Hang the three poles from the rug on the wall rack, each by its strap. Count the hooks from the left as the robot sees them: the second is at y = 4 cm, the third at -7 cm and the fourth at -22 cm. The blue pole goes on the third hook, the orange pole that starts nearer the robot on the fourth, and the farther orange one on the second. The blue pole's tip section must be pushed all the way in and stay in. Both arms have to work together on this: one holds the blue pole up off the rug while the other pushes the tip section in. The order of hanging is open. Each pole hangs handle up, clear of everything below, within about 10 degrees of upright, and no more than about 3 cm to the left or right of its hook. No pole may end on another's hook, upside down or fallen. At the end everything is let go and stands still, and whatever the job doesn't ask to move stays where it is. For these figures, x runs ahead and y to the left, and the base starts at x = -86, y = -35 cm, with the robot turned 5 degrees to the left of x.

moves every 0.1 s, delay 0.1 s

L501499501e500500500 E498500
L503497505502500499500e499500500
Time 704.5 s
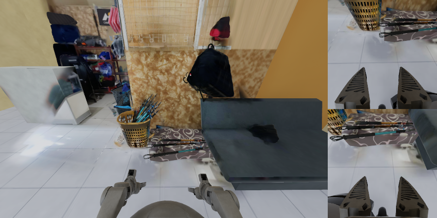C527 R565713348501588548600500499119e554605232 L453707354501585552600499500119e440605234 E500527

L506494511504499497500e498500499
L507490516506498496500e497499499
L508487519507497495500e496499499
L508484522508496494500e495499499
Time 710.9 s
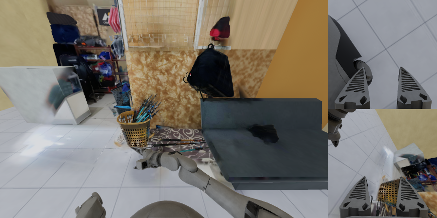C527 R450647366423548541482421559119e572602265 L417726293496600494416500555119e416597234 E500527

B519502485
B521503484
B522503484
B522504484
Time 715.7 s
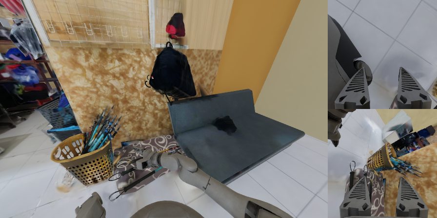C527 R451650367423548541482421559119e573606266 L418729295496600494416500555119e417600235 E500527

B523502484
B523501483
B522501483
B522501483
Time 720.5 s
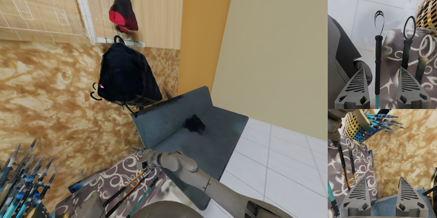C527 R450654365423548541482421559119e573609264 L418733292496600494416500554119e417604233 E502527

hold
E679505
E679505
E635503
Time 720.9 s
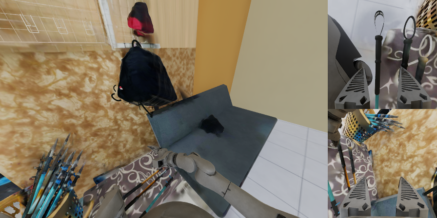C527 R464650372428548550489421560119e574606258 L423729304495600494423500564119e415600245 E512527

E562503
E513503
hold
hold
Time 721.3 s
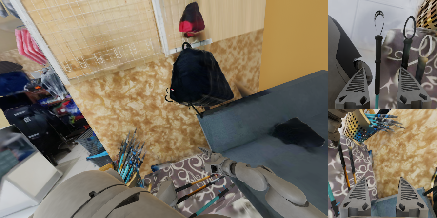C522 R520654376457548576516421559119e570609226 L454733332493600497458500591119e421604282 E535527

R500500500500500500460 L502505498499501498460
R500499500500500500460 L504510496499502497460
R500500500500500500468 L505513496498502497460
R500500500500500500491 L506513494498501497479e499497512
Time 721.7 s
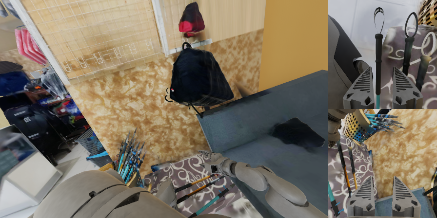C522 R520654376457548576516421559073e570609226 L455735331496600496460502592070e421604283 E535527

L506512498498501497488e498496514
L500511502499502499500
L504512500499502497500
L507512497498501496500
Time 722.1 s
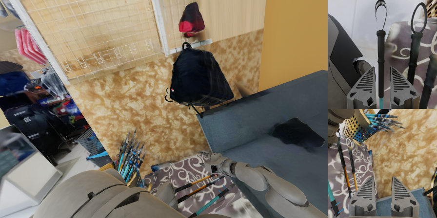C522 R520654376457548576516421559066e570609226 L457741329500600493462507592054e422603286 E535527

L504513498499501498494e503498511
L503513500500500500494e504499512
L497511505
L500506504
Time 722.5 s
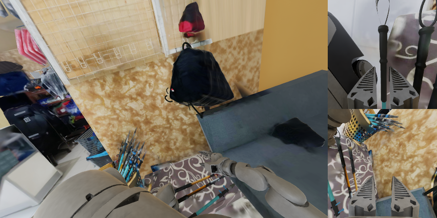C522 R520654376457548576516421559066e570609226 L458746328502600491463509592048e423603289 E535527

L502506500500500499492
L502507500500500499492
L501506500500500500488
L502504501500500500492
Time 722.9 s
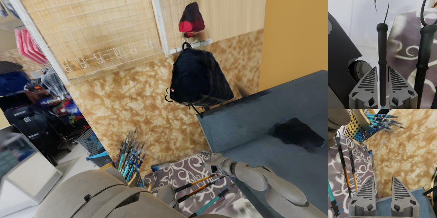C522 R520654376457548576516421559066e570609226 L458749328502600491463509592035e425604290 E535527

L502503500500500500488
L501503501501500499492
L501502500501501499472
L501501499500500500472
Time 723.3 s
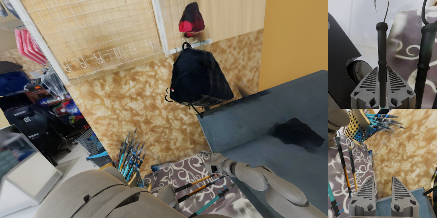C522 R520654376457548576516421559066e570609226 L459750328502600492463508592027e426604290 E535527

L501500499500500500473
L500500499
hold
L500497499
L499495499
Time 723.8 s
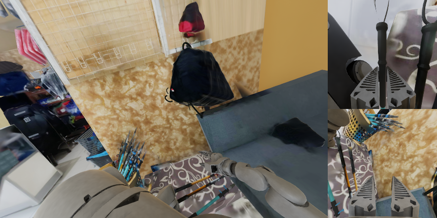C522 R520654376457548576516421559066e570609226 L459750328502600492463509592027e426604290 E535527

L498494500499500501490
L497494500
L499494502
L499494502
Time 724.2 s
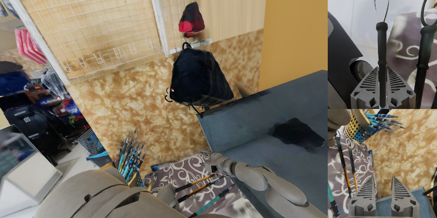C522 R520654376457548576516421559066e570609226 L459748328501600491463509592027e425604290 E535527

L498495501
L498496501500500501490
L498496501
L500496501
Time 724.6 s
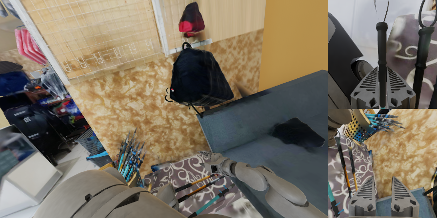C522 R520654376457548576516421559066e570609226 L458746328501600490462509592027e424603290 E535527

L500496501
L499497500
L498497500
L498497500500500501490
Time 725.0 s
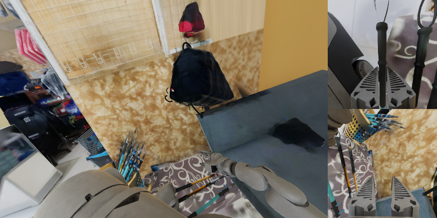C522 R520654376457548576516421559066e570609226 L459745328501600490463509592027e423603290 E535527

L499497500
L500497500
L500497501
L499497501e498497505
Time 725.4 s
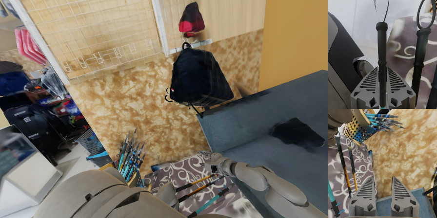C522 R520654376457548576516421559066e570609226 L459744328500600490462509592027e423603290 E535527

L498497501e498497506
L498497503500501501490
L500497502
L501498502
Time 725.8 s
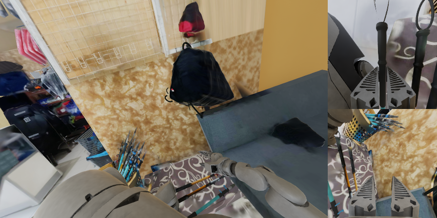C522 R520654376457548576516421559066e570609226 L458743327499599490463509592027e422602291 E535527

L500499502
L500499502
L500499502
hold
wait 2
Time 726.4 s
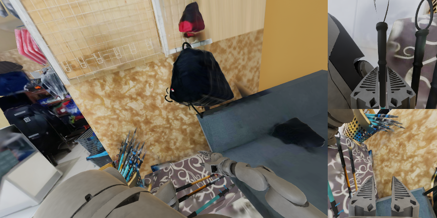C522 R520654376457548576516421559066e570609226 L458743328499599490463509592027e421601291 E535527

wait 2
L486496494500499501490e491497494
L458487482499499503490e472488484
L436479470498499505490e458479477
L445481471497500505490e465480481
L472492481498501503490e484490491
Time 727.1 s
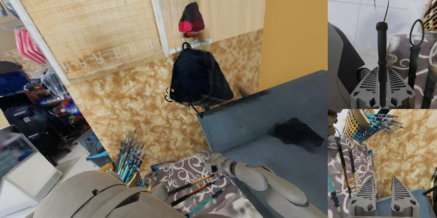C522 R520654376457548576516421559066e570609226 L443736323496599489461508592027e412597286 E535527

L491499493
L498500497
L499500498
L499501498
